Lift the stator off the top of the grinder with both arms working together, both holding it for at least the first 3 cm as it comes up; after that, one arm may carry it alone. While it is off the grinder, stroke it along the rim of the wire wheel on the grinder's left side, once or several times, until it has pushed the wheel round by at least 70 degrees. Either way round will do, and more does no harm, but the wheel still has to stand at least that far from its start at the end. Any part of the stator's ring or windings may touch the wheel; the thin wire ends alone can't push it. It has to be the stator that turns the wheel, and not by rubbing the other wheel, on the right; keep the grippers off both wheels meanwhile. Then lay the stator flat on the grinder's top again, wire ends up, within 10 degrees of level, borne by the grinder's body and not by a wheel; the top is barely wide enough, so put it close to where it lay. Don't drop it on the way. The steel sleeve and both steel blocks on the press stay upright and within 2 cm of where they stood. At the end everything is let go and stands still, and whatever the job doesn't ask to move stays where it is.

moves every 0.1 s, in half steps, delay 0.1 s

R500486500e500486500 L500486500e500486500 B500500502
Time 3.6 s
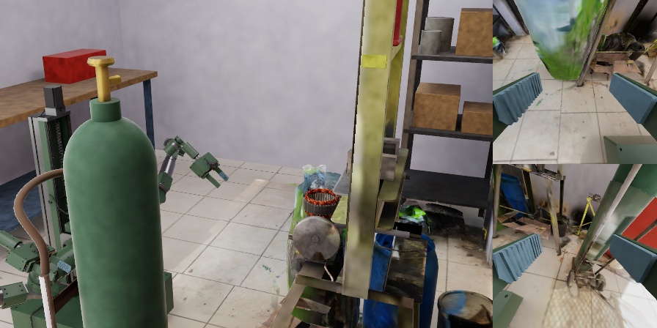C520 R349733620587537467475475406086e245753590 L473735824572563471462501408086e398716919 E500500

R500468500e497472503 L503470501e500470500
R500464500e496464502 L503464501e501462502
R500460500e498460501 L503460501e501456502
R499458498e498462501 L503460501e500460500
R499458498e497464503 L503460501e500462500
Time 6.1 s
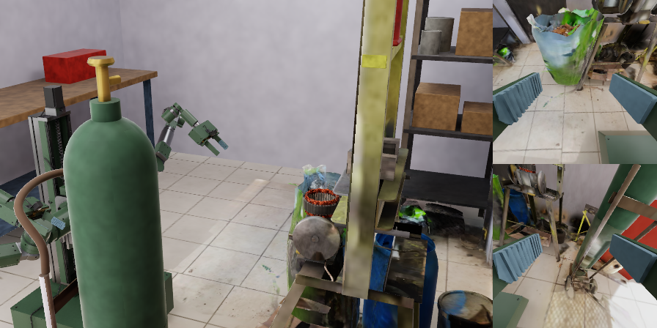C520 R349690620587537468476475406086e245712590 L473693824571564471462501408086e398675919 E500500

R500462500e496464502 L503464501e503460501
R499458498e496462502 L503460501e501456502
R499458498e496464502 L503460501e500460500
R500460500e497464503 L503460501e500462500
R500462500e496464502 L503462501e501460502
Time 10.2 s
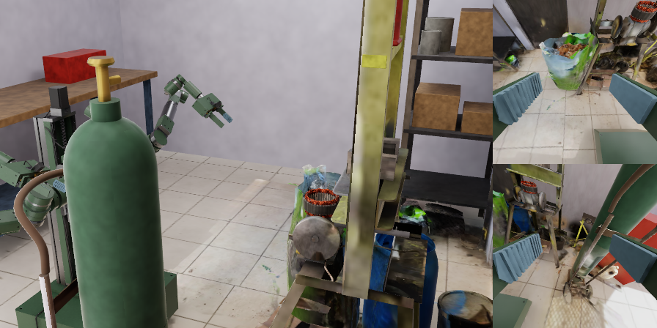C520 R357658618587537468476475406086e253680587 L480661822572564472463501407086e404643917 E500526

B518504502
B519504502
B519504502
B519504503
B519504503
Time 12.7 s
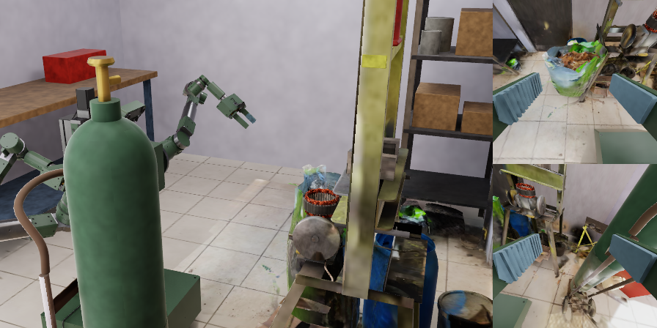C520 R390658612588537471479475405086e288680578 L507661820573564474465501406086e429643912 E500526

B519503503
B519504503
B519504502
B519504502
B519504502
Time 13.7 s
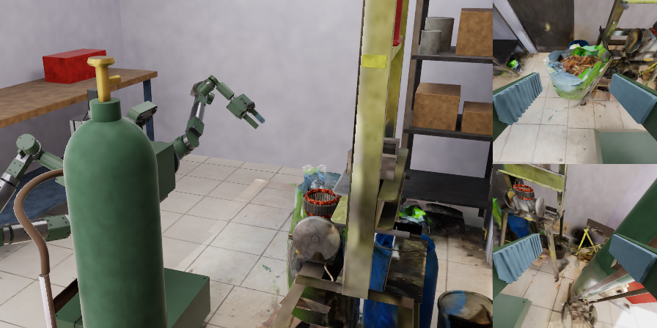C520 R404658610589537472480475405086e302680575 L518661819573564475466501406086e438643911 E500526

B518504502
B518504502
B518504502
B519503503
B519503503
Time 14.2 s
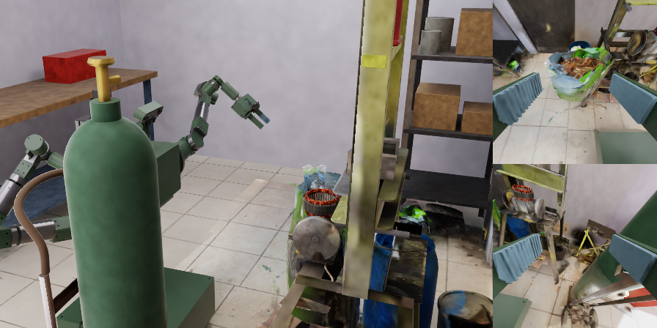C520 R410658609589537472481475405086e309680573 L524661819573564475467501406086e443643910 E500526

B519503503
B519504503
B519504502
B519504502
B519504502
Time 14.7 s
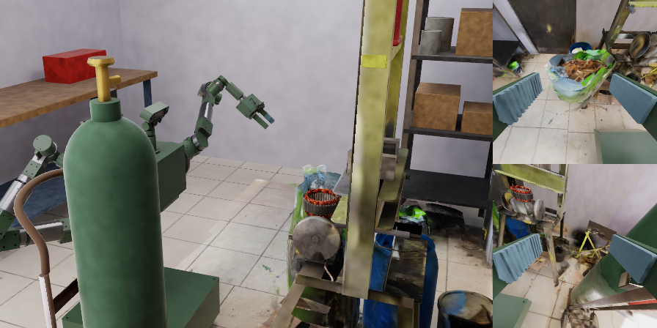C520 R417658608589537473481475405086e316680571 L529661818573564476468501405086e448643909 E500526

B519504503
B519504503
B519504503
B519504502
B519504502
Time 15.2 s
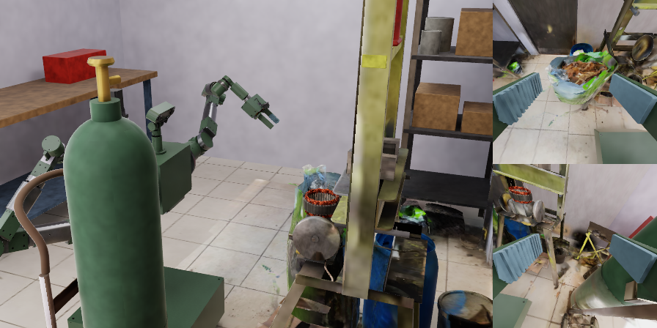C520 R424658607589537473482475405086e323680570 L535661818573564476468501405086e453643908 E500526

B518504502
B518504503
B518504503
B519503503
B519503503
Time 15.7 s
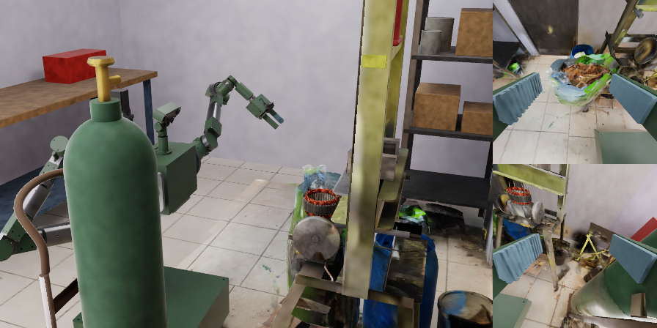C520 R430658606589537474482475405086e329680569 L540661818573564476469501405086e458643908 E500526

B519503502
B514503502
B509503501
hold
hold
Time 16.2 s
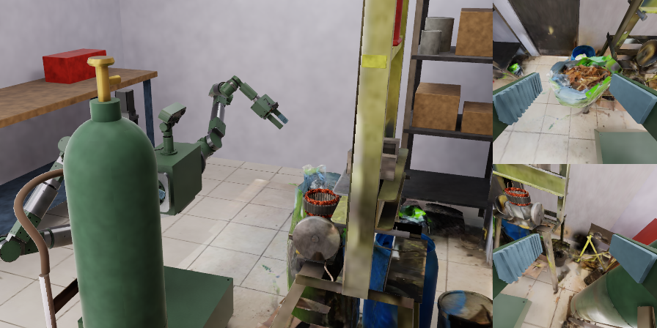C520 R435658605589537474483475405086e334679568 L544661818574564477469501405086e462643907 E500526

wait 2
R509500503501500502500 L501500491
R517502507503500503500 L503502482499502503500
R532504515506500506500 L505504465499502504500
R544506519507498508500e493438517 L507504451500502506500
R565510525510498511500e497408528 L511508431499504511500
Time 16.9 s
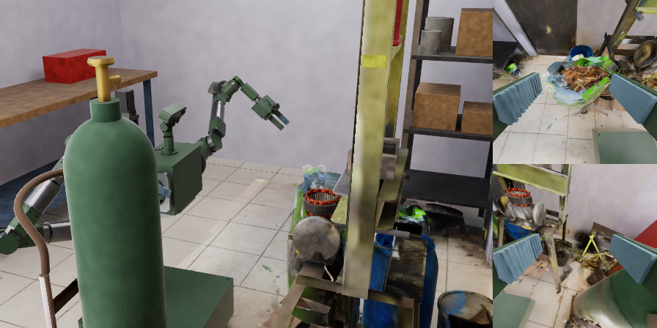C520 R442658608588541476484478404086e334669572 L545662811572565475468499405086e462634901 E500526

R582512534513498515500 L514510413499506511500
R597514540514498519500 L516514398500506513500
R604516544515498520500 L517514388499506515500
R610518547515498520500 L517516383499506515500
R610520547515498520500 L517516383499506515500
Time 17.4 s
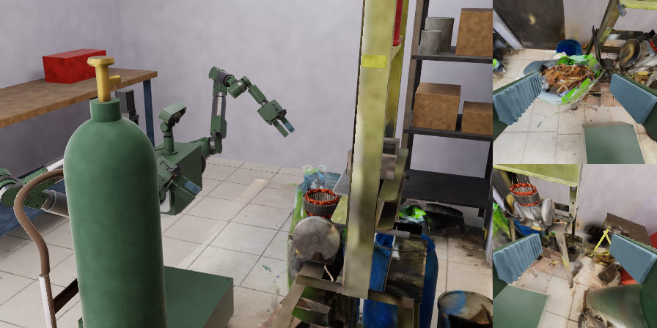C520 R467661619581556485489490401086e343637582 L549664785562572470463493407086e467613880 E500526

R610520547517498520500 L517516383499508515500
R610520547517498520500 L519516383499508515500
R610518549515498520500 L519516383499506515500
R610518549517498520500 L517516381499506515500
R610520549517498520500 L515516382499508515500
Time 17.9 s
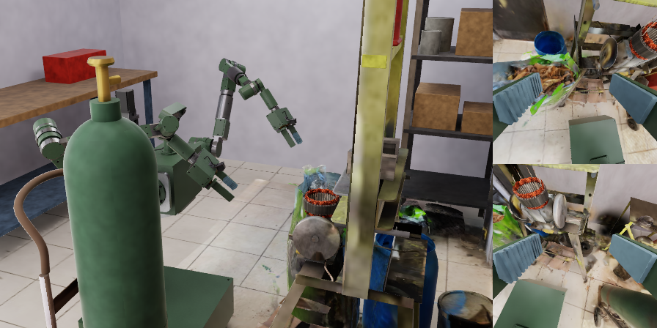C520 R496665632571570496491504401086e374610592 L554667754550579465460485410086e481602854 E500526

R610520549517498520500 L517516381499508515500
R609520551517496520500 L517516381499508515500
R608518549517496520500 L517516381498508513500
R608518549517498520500 L515518382498506513500
R608520549517498520500 L515518382499506515500
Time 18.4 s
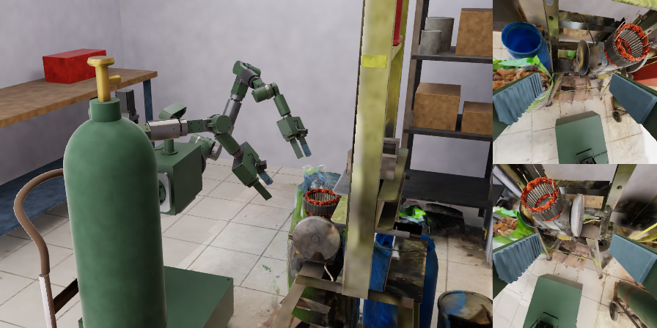C520 R526668644558581510491518402086e410605596 L559669722538583459456477413086e498602828 E500526

R599518546516498518500 L514516393499508515500
R589518543514498517500 L513514403498506513500
R570514534511498513500 L510512425499504511500
R553512527509498510500 L506510441500504506500
R537506518506498506500 L504508459499502504500
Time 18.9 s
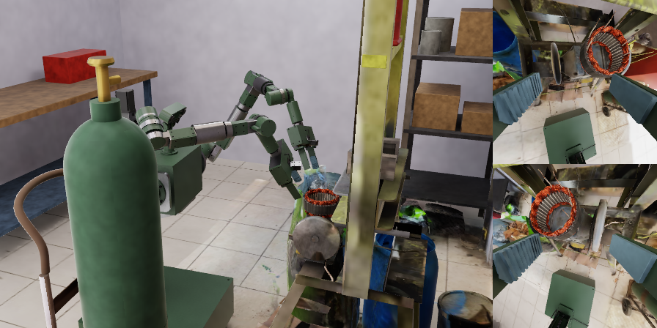C520 R547671654547586521490529405086e437609602 L563671700527586456454472416086e509609808 E500526

R526506510504498505500 L502506472499502504500e524522478
R513504506 L502502487e518516492
L501502496
hold
hold
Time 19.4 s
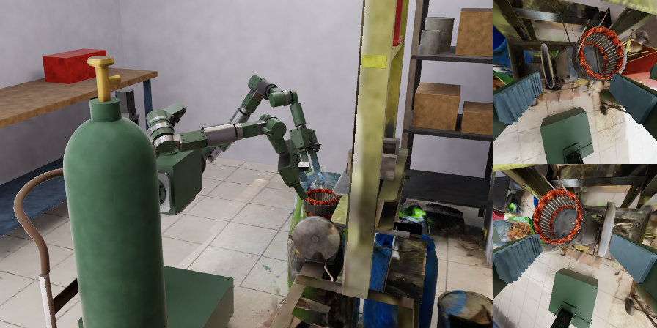C520 R550672655545586522490530405086e443612603 L563672696525586456454470416086e512612804 E500526

hold
R506502498500500500460 L506504494500500500461
R513506496500500500460 L513508489500500500461
R529520493500502500475 L522522476500500500476
R541530491500502500494 L533532464499500498494
R547540496 L535542459
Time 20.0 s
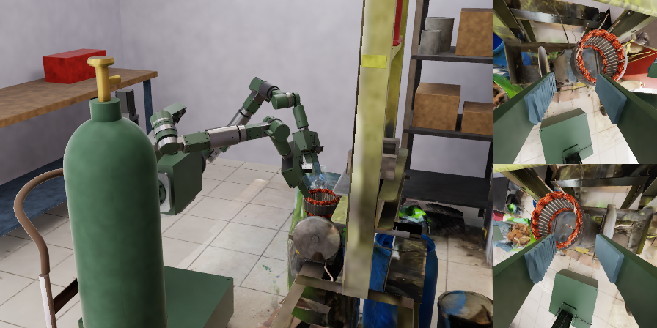C520 R555675654545586522489530405048e447614604 L567676691525586456454470416049e515615799 E500526

R547546497497500499500 L535548457
R538546500 L528546464
R530542503 L520542471
R525534505 L514534479
R518528505 L512528484
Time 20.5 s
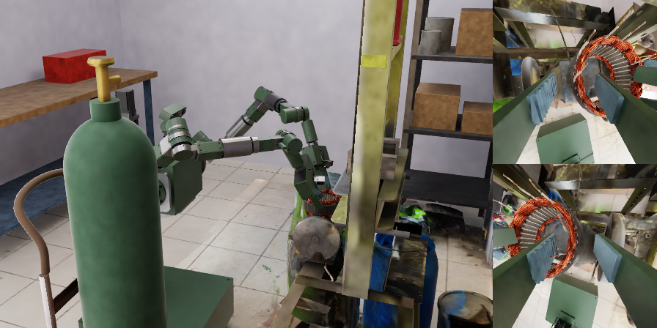C520 R565686655546586521489529405047e455619605 L573686683525586456454470416048e519622790 E500526

R512520505 L508522487
R509518503 L505518490
R507510502500500500460 L503510495500500500460
R502504499500500500460 L502504499500500500460
R500500500500500500469 L500500500500500500468
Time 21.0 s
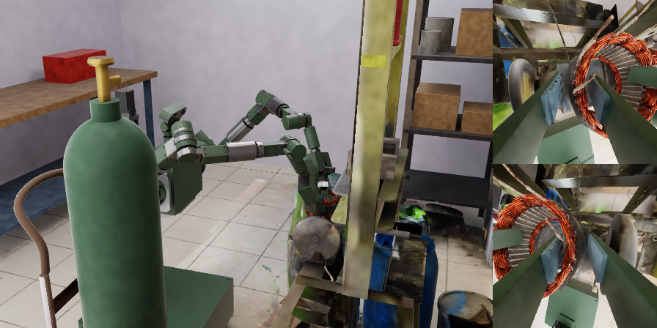C520 R567689656546586521489529405024e458621606 L575690680525586456454470416024e520625787 E500526

R500500500500500500477 L500500500500500500477
R500498500500500500477 L500500500500500500477
R500500500500500500477 L500500500500500500477
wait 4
R500490500 L500490500
R500480500 L500482500
R501466502 L499464503
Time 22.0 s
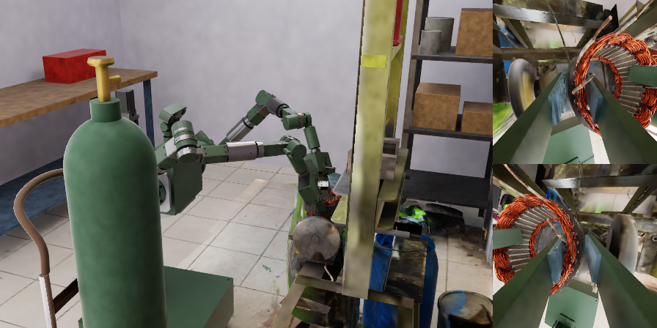C520 R567689655545587521489528405024e458621608 L575690680525586456454471416024e520624788 E500526

R499450504 L499452503
R505442528 L506444525
R511444547503500501490 L509446548
R517466572 L519464572
R522488587 L525486584
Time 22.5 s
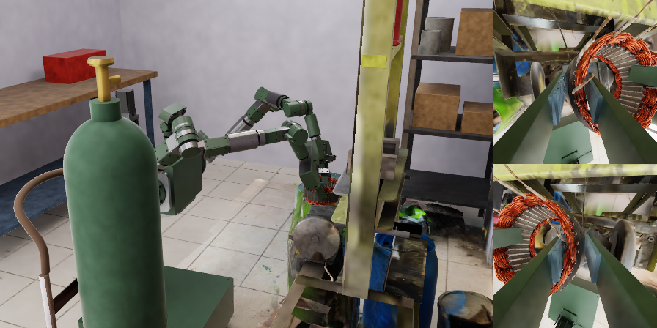C520 R568678664544587521490528405024e460620616 L576678689525586456454470416024e520621794 E500526

R525504591 L527500590500502500490
R525510591 L526508588
R520522575 L519520574
R517532560 L517528560
R510528537 L512524536
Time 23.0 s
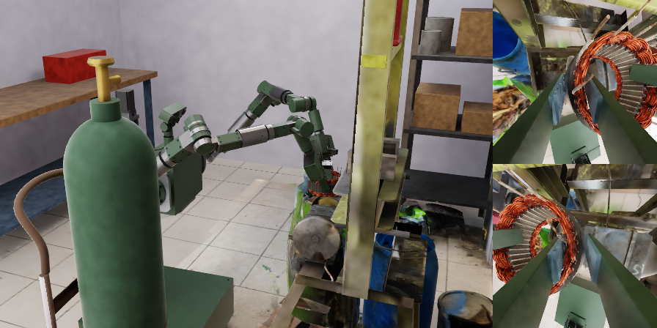C520 R574682685544587522490529405024e468622629 L581683710524587457454471416024e522620812 E500526

R504520520 L506518519
R502508508 L502508508
R503500501
hold
hold
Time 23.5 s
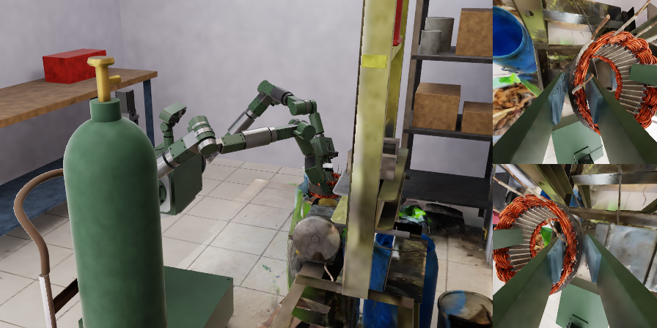C520 R575685688544587522490529405024e470623632 L582686713524587457454471416024e523620817 E500526

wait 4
R496498501 L498500501
R492500502 L492502502
R487504504 L487504504
R483504505 L483504505
R481502506 L482502508
R481500506 L482500508
